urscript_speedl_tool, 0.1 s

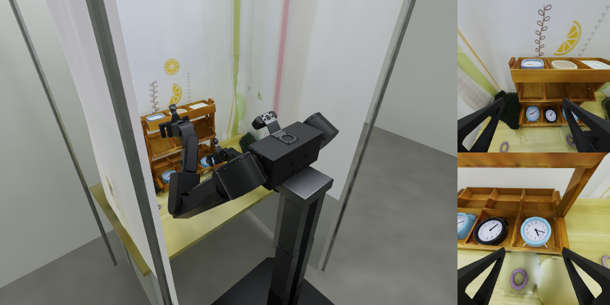R -86 943 1315, -51 61 61, 78 2 63, 97. L -274 627 1143, -53 30 79, 83 -1 56, 99. Base. Camera 1045, 0 56 83, 100 0 0

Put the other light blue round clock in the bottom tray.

speedl(in_tool([-0.022, 0.015, -0.003, 0.00, 0.00, 0.00]), a=5) # right
rq_move(6) # right
speedl(in_tool([0.000, 0.000, 0.000, 0.00, 0.00, 0.00]), a=5) # left
rq_move(0) # left
set_base([0.000, 0.000, 0.00])
